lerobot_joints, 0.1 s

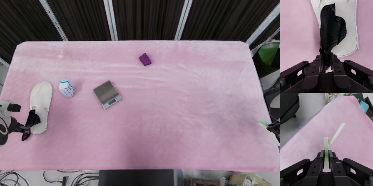R joints 2 9 -40 -137 10 143 37, 399 -556 130, 0 0 -100, -81 59 0, 9. L joints 40 11 -1 -150 -1 161 -6, 330 524 40, -1 -1 -100, 1 -100 1, 15. Camera 220 -14 861, 38 2 -93, 7 -100 0
{"right_j1.pos": 2.3, "right_j2.pos": 9.4, "right_j3.pos": -39.6, "right_j4.pos": -136.6, "right_j5.pos": 9.7, "right_j6.pos": 143.5, "right_j7.pos": 37.1, "right_grip.pos": 10, "left_j1.pos": 40.1, "left_j2.pos": 11.3, "left_j3.pos": -0.6, "left_j4.pos": -150.1, "left_j5.pos": -0.6, "left_j6.pos": 160.9, "left_j7.pos": -5.6, "left_grip.pos": 17}

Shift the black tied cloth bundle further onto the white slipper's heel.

{"right_j1.pos": 2.3, "right_j2.pos": 9.4, "right_j3.pos": -39.6, "right_j4.pos": -136.6, "right_j5.pos": 9.7, "right_j6.pos": 143.5, "right_j7.pos": 37.1, "right_grip.pos": 0, "left_j1.pos": 36.4, "left_j2.pos": 9.6, "left_j3.pos": -0.8, "left_j4.pos": -149.8, "left_j5.pos": 0.6, "left_j6.pos": 159.3, "left_j7.pos": -13.8, "left_grip.pos": 0}
